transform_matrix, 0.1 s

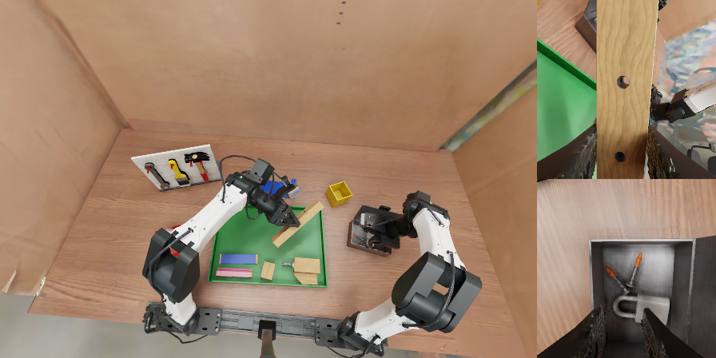R 304 -349 77, 1 27 -96, 98 -19 -4, 28. L 296 -57 195, -25 -83 -51, -65 -24 72, 39. Camera 62 10 881, 48 3 -87, 8 -100 1
right matrix: 0.193 0.981 0.010 0.304 0.945 -0.189 0.268 -0.349 0.265 -0.042 -0.963 0.077; gripper: 0.028
left matrix: 0.718 -0.651 -0.248 0.296 -0.507 -0.245 -0.826 -0.057 0.477 0.719 -0.506 0.195; gripper: 0.039

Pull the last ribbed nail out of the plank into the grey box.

right matrix: 0.169 0.983 0.076 0.312 0.953 -0.182 0.240 -0.357 0.250 0.032 -0.968 0.120; gripper: 0.029
left matrix: 0.678 -0.711 -0.184 0.302 -0.610 -0.406 -0.681 -0.063 0.410 0.574 -0.709 0.148; gripper: 0.000
